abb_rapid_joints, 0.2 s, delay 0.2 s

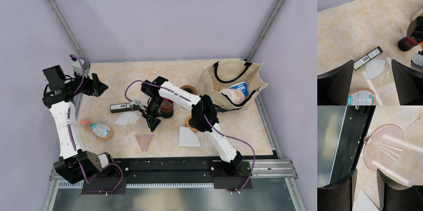R joints 50 136 127 -87 -52 -53, 184 91 122, -66 46 -59, 75 33 -57, 37. L joints 23 70 80 -49 50 21, 317 310 320, 76 -50 -41, -47 -86 17, 70. Camera -172 16 942, 51 4 -86, 0 -100 -4
T_ROB_R: MoveAbsJ [49.8,136.5,126.9,-86.6,-52.4,-53.3], vmax, fine, tool0;
T_ROB_R: g_MoveTo 36.6;
T_ROB_L: MoveAbsJ [23.1,69.6,80.2,-48.9,49.6,20.9], vmax, fine, tool0;
T_ROB_L: g_MoveTo 69.6;

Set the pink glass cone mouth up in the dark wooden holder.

T_ROB_R: MoveAbsJ [50.1,135.9,126.0,-85.9,-53.0,-53.2], vmax, fine, tool0;
T_ROB_R: g_MoveTo 36.3;
T_ROB_L: MoveAbsJ [23.1,69.5,80.2,-48.9,49.6,20.9], vmax, fine, tool0;
